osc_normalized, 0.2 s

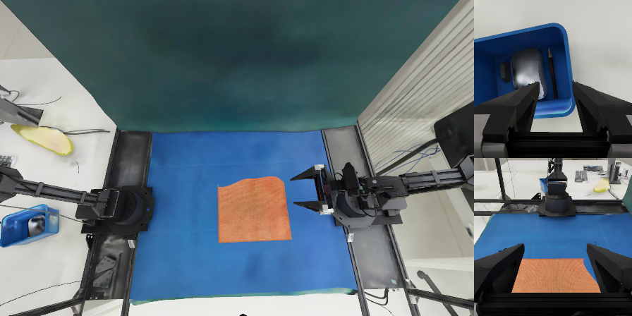R -5 -180 271, -2 100 -7, 100 2 0, 69. L -55 937 113, -47 -27 -84, -19 96 -21, 34. Camera -176 3 944, 40 0 -92, -3 -100 -2

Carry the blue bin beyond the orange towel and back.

[0.000, 0.000, 0.000, 0.000, 0.000, 0.000, -1.00, 0.001, 0.035, -0.002, -0.024, 0.010, -0.021, 0.02]
